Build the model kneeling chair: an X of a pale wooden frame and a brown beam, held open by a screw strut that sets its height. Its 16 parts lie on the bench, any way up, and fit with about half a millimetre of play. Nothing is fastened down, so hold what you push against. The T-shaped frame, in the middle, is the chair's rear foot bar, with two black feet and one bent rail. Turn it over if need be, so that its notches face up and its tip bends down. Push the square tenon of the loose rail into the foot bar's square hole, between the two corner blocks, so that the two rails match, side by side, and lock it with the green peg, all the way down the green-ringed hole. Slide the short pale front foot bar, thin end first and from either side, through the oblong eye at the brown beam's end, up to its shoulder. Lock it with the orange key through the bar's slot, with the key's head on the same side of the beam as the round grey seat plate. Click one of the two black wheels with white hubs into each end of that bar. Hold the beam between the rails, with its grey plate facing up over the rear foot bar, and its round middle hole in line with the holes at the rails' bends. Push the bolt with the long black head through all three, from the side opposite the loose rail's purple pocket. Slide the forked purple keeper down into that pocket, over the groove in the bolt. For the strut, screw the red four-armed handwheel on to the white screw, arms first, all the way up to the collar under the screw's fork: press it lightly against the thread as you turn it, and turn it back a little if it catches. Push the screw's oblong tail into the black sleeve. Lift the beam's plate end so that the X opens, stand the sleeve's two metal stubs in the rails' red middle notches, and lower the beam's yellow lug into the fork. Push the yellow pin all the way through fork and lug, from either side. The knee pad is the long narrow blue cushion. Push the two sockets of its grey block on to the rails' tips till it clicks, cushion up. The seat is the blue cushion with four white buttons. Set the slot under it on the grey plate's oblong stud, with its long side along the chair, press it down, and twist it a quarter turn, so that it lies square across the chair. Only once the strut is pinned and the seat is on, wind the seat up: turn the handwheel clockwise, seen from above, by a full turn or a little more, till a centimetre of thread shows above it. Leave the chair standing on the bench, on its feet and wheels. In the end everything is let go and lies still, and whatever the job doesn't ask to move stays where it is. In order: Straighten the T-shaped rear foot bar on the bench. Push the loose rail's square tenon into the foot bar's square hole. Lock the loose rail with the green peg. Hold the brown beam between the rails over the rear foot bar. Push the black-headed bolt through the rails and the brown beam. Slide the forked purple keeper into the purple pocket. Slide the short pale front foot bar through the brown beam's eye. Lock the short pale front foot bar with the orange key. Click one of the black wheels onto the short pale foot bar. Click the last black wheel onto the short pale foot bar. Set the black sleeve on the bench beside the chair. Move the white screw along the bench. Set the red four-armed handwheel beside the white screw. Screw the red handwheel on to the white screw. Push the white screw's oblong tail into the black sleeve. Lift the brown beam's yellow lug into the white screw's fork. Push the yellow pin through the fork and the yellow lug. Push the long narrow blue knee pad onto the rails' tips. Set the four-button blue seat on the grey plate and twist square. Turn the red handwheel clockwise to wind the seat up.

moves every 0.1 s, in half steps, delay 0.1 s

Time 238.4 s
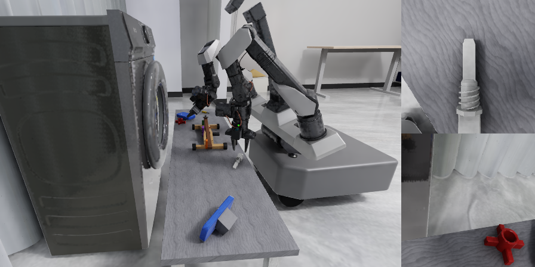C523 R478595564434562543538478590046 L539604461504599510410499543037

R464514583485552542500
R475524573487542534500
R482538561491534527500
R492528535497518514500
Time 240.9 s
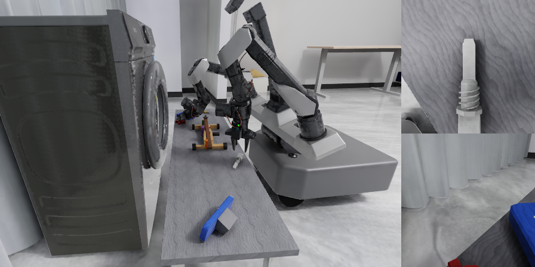C523 R464610586437550560569500572046 L539604461504599510410499543037

R499500502500500500460
R499500502500500500460
R499500502500500500469
R499500502500500500473
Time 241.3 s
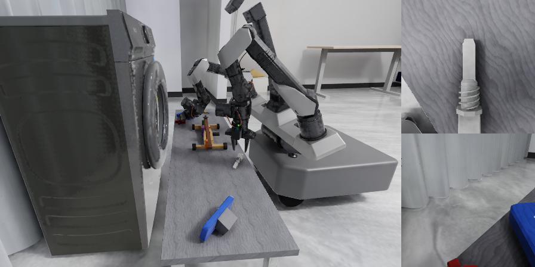C523 R464610586437550560569500572028 L539604461504599510410499543037

R500500500500500500473
R500500500500500500473
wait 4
R500470496 L479486484500528504500
R501442494498498499490 L456470468499556506500
R495438456494482494490 L439456458499560511500
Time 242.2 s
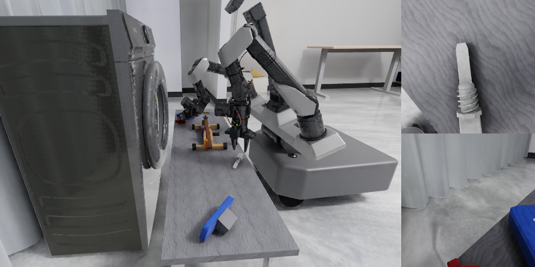C523 R464607586438550560569499573028 L537602458505600508422499563037

R491450419492468491490 L438450456499558511500
R497470388491456488490 L447444452497558510500
R501480376492452486490 L448440450497560510500
R510482372491450488490 L456436448497560510500
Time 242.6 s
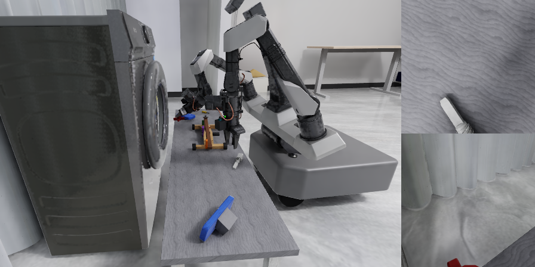C523 R464601567429559538545497589028 L527592449503600504461497592037

R515480373492450491490 L461432448496558507500
R523474375492450493490 L469426446494558506500
R528470378493450496490 L472422445494560506500
R532474378493450496490 L483452465497532505500
